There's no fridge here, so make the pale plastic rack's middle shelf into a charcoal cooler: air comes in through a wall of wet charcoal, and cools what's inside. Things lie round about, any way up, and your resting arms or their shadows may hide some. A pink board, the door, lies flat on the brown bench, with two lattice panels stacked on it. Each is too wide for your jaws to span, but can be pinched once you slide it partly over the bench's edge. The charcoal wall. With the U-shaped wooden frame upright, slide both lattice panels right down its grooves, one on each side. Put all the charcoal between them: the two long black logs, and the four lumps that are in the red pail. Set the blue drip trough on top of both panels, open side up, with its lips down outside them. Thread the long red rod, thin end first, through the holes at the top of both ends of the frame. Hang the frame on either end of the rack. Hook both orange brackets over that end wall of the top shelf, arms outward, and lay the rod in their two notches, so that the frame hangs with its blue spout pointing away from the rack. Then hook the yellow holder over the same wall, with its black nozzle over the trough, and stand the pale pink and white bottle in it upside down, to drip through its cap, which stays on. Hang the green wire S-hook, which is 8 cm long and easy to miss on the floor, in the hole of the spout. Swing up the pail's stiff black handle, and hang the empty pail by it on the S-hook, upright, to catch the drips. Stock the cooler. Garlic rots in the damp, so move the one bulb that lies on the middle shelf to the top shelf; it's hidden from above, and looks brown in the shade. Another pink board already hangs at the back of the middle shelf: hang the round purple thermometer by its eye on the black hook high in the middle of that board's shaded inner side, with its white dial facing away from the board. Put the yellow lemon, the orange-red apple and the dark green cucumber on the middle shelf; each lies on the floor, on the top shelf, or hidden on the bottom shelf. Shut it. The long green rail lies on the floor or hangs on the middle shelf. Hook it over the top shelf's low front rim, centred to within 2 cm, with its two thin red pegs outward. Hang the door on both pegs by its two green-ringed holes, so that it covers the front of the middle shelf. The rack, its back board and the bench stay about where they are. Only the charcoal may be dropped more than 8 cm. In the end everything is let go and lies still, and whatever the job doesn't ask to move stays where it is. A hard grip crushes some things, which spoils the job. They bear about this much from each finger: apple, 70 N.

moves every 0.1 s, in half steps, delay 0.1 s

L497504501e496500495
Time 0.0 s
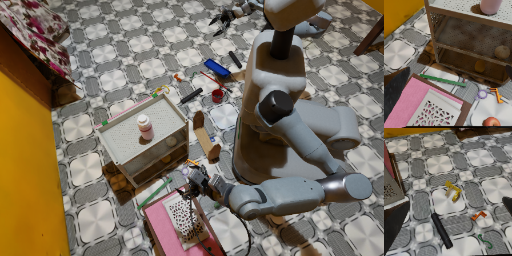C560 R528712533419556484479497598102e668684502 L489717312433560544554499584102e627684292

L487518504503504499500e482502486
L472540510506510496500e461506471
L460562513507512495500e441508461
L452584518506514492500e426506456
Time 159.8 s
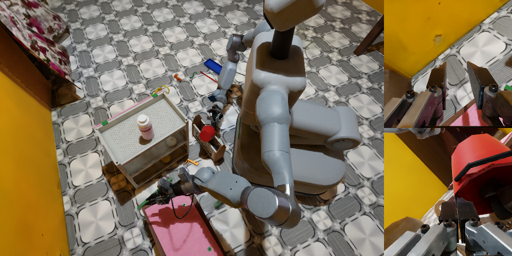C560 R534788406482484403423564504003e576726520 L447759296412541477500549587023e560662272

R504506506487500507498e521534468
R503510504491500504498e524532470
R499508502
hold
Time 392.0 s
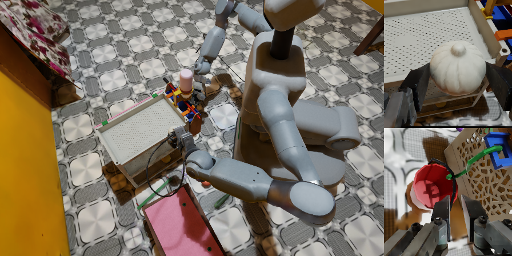C560 R501802444477570433419448473015e554678538 L476727370464557574590500544059e575655272

L367514510498490504490e392552501
L344518519498488504490e373564511
L335514533499486502490e368570525
L343512543502484501490e374570536
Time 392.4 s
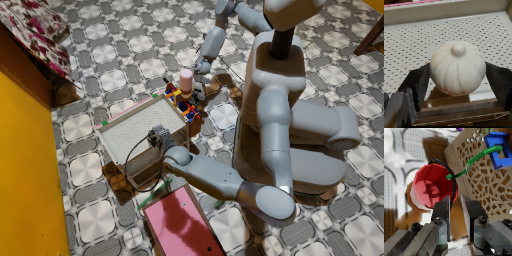C560 R501802444477570433419448473015e554678538 L447731375457557570586502551059e554665274

L365508548504484500490e393566542
L400512541504488497490e419552540
L438506525504492497490e451532526
L472502506e480514512
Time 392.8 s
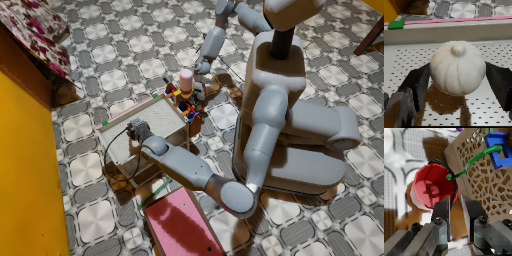C560 R501802444477570433419448473015e554678538 L427732384452556568582500557059e537675280

L490502497
hold
hold
hold
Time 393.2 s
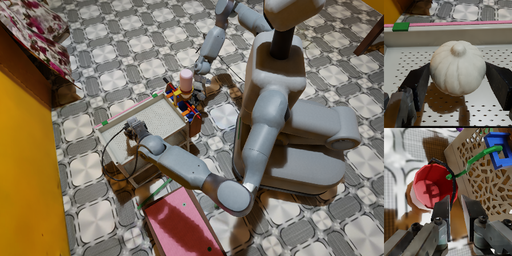C560 R501802444477570433419448473015e554678538 L426733384452556568581500558059e535677281

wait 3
L500512500
L500522500
L502526501
L502526501
L502524501
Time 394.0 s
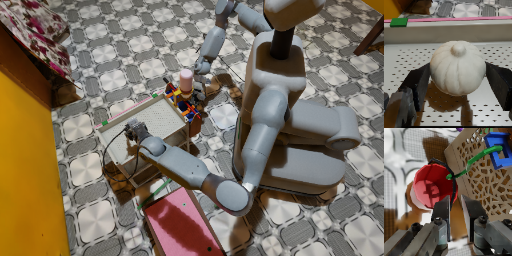C560 R501802444477570433419448473015e554678538 L426736384452556568581500558059e535678281

L503516499
L503516499
L500516500
L502520501
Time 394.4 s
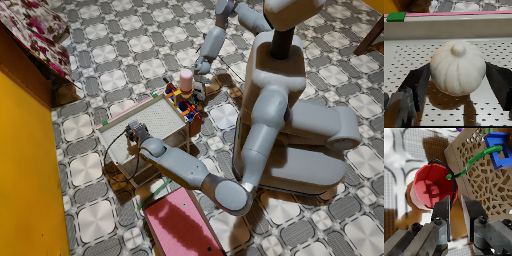C560 R501802444477570433419448473015e554678538 L426739384452556568581500558059e534678281

L502516501
L503514499
L503514499
L503514499
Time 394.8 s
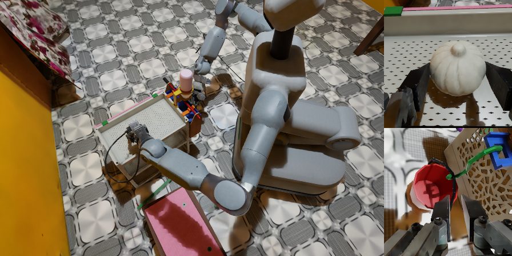C560 R501802444477570433419448473015e554678538 L426742384452556568581500558059e534679282

L502514501
L500512500
L500512500
L503512499
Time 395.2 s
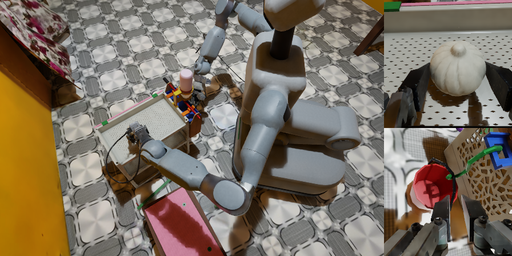C560 R501802444477570433419448473015e554678538 L426743384452556568581500558059e534680282

L503512499
L502514501
L502514501
L502514501
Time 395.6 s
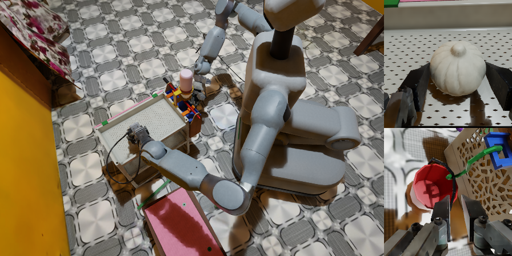C560 R501802444477570433419448473015e554678538 L426745384452556568581500558059e533680282

L501510498
L501506498
hold
hold
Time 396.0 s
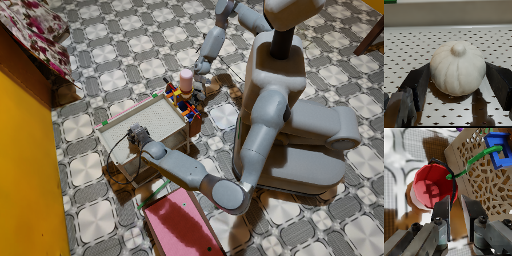C560 R501802444477570433419448473015e554678538 L426747384452556567581500558059e533680282

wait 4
L502500501500500500522
L500500500500500500522
L500500500500500500519
L500500500500500500506
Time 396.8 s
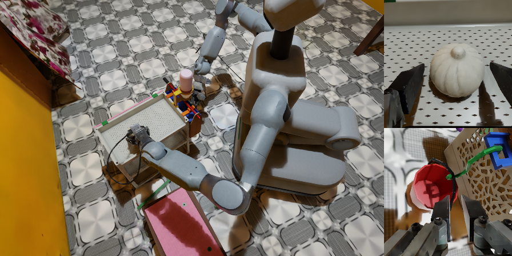C560 R501802444477570433419448473015e554678538 L426747384452556567581500558079e534680282

hold
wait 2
L514484482
L528468463
L532450456
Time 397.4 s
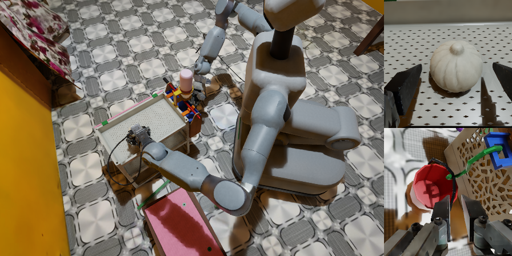C560 R501802444477570433419448473015e554678538 L429745379452556567581500558079e537678280

L530438464
L516412481
L505392494
L499374506500502504492
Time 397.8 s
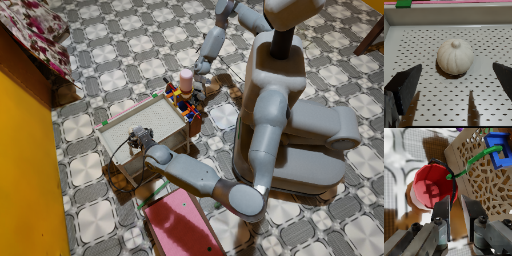C560 R501802444477570433419448473015e554678538 L433730374452557567581499558079e544672276

L498374504500502504492
L497418505503502504494
L496466503
hold
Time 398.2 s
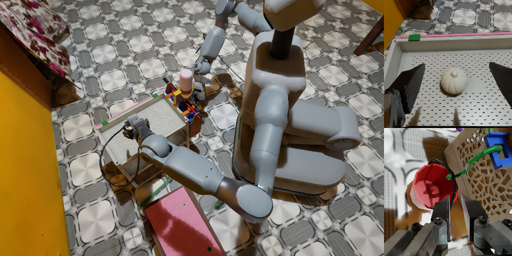C560 R501802444477570433419448473015e554678538 L432714374452556568582500558072e546669275

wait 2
L502502496500496500500e505498498
L508518484499490497500e519494494
L519542467498484495500e535486489
L531560453497476492500e548478484
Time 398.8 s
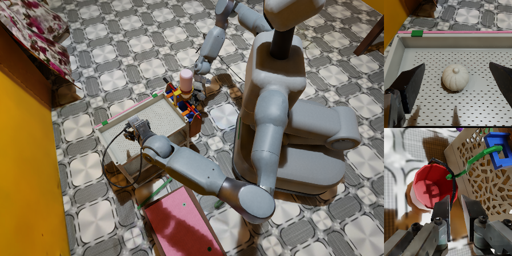C560 R501802444477570433419448473015e554678538 L434719369446557562575499566072e551666274

L544578440495470488500e557468484
L559588429494466486500e561458486
L572592420491462482500e561446491
L584592415486462479500e554436496
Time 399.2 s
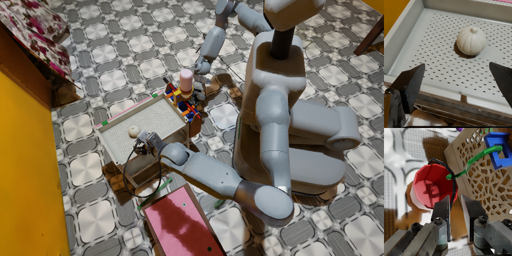C560 R501802444477570433419448473015e554678538 L443734354438564546557496582072e560659272

L592582417483464480500e547434501
L595572420483466480500e538436506
L591560432485472481500e528442507
L574544448488480485500e518454509
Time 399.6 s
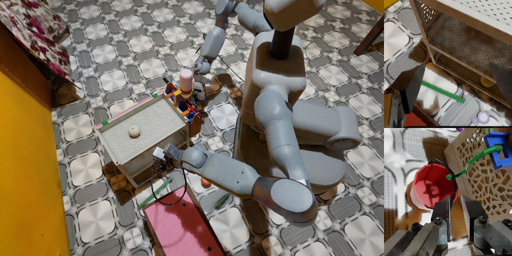C560 R501802444477570433419448473015e554678538 L460748337439576522533500594072e569648272

L547524470493488492500e509472505
L520508492497496496500e504488502
L507504499
hold
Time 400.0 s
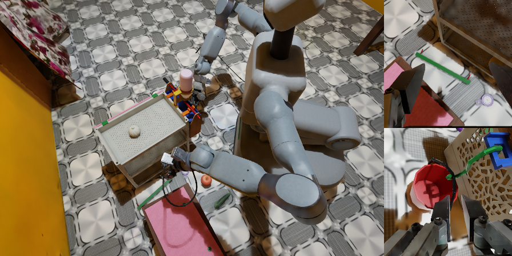C560 R501802444477570433419448473015e554678538 L466751333441579516528502596072e570644273

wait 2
L497506501e494506499
L486520506502494501500e479524496
L470542510505486503500e459548492
L464566518510482503500e445572494
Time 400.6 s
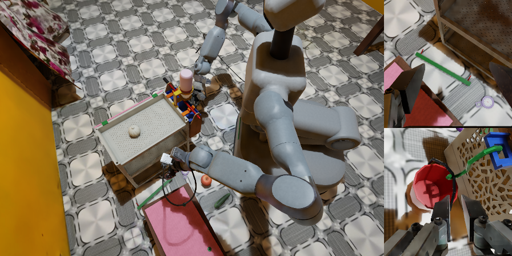C560 R501802444477570433419448473015e554678538 L463755334440578515524500597072e565650273

L465592520510476498500e436594499
L477618524510468494500e429616507
L491634531511464492500e430628518
L516650539509462487500e439638532
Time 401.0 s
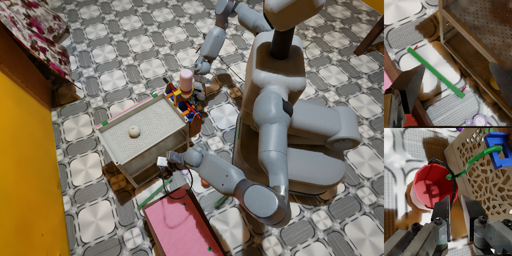C560 R501802444477570433419448473015e554678538 L457776340438578507502493600072e553671275

L545664543508458479500e450646544
L569666553506458474500e462644557
L592658558503460472500e475638566
L612644562499464470500e488624568
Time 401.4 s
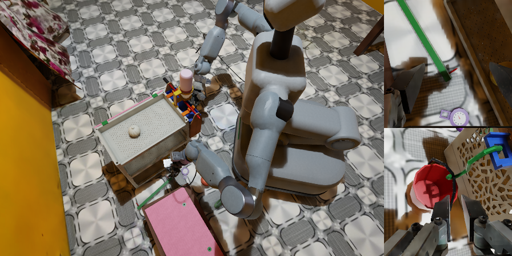C560 R501802444477570433419448473015e554678538 L469808351452587494470491595072e544699284

L621622562499470470500e499606567
L610594556499476475500e506584559
L589568541497482479500e507560548
L556540526498490486500e505536530
